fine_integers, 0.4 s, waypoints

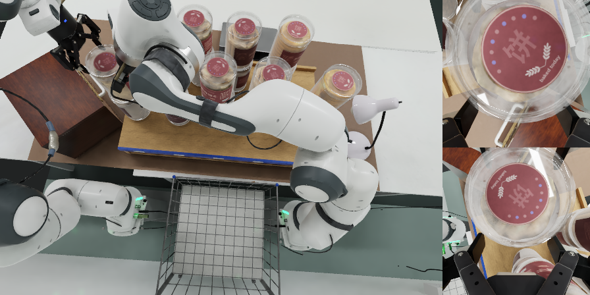R 366 296 391, 13 48 -87, 96 -26 -1, 88. L 401 392 395, -7 -20 -98, -96 29 1, 88. Camera 2 -1 970, 27 -2 -96, 8 -100 4
36553,29566,39074,-21970,-16744,-5818,8768,40120,39177,39497,17636,-23794,1827,8760

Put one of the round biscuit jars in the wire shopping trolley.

37307,31157,38842,-22012,-16541,-5993,8769,39085,37435,39489,17852,-23686,1864,8761
